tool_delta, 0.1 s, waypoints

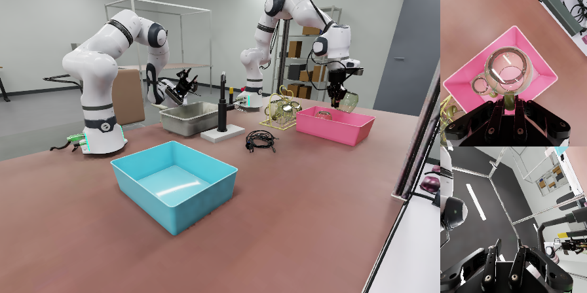R -144 131 1243, 49 -61 -62, 71 70 -13, 44. L 575 259 1116, 15 99 0, 10 -1 -100, 18. Camera 429, 0 40 91, 100 -1 0

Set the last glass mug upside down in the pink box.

R501502496499500499501 L506508510499504497482
